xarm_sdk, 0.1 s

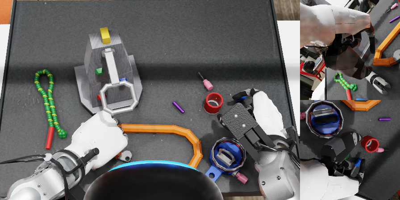R 358 -178 54, 47 57 -68, 77 -64 0, 48, tips 5 69 185, -5 134 181, -14 82 116, -32 84 115, -51 89 116. L 268 83 57, 23 8 -97, -59 80 -8, 32, tips -3 -74 184, -12 -124 179, -21 -81 116, -38 -83 114, -56 -87 113. Camera 2 17 861, 42 -3 -91, -1 -100 3
right.set_servo_cartesian([358.4, -178.0, 53.5, -179.9, -47.4, 50.5])
right.set_gripper_position(429)
right.move_thumb(5.2, 68.5, 184.7)
right.move_index(-5.0, 133.7, 181.1)
right.move_middle(-14.5, 81.6, 115.9)
right.move_ring(-32.0, 83.7, 114.9)
right.move_little(-50.6, 88.6, 116.1)
left.set_servo_cartesian([267.6, 82.6, 57.3, -175.4, 13.2, -142.4])
left.set_gripper_position(284)
left.move_thumb(-2.7, -73.5, 183.8)
left.move_index(-12.2, -123.8, 179.4)
left.move_middle(-20.9, -81.1, 115.9)
left.move_ring(-37.7, -82.6, 113.7)
left.move_little(-55.7, -87.2, 112.7)

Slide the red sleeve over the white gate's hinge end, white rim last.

right.set_servo_cartesian([358.5, -178.0, 53.6, -179.9, -47.3, 50.4])
right.set_gripper_position(473)
right.move_thumb(5.2, 69.2, 184.6)
right.move_index(-5.1, 133.2, 181.1)
right.move_middle(-14.4, 81.7, 115.7)
left.set_servo_cartesian([274.6, 92.4, 59.5, -175.8, 18.1, -152.1])
left.set_gripper_position(369)
left.move_thumb(-2.7, -72.7, 184.0)
left.move_index(-12.1, -124.5, 179.5)
